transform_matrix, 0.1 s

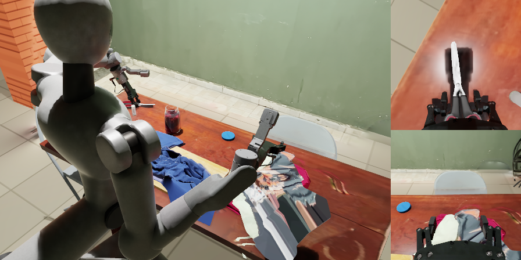R 461 -325 239, 92 26 -30, 27 -96 -1, 70. L 497 504 18, 27 -30 -92, -71 -70 2, 43. Camera -295 -740 891, 57 57 -59, 71 -70 0
right matrix: 0.291 0.269 0.918 0.461 0.072 -0.963 0.260 -0.325 0.954 -0.010 -0.299 0.239; gripper: 0.070
left matrix: 0.649 -0.710 0.273 0.497 -0.645 -0.704 -0.296 0.504 0.403 0.016 -0.915 0.018; gripper: 0.043

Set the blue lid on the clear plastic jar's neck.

left matrix: 0.652 -0.708 0.273 0.496 -0.644 -0.706 -0.295 0.504 0.401 0.016 -0.916 0.021; gripper: 0.044
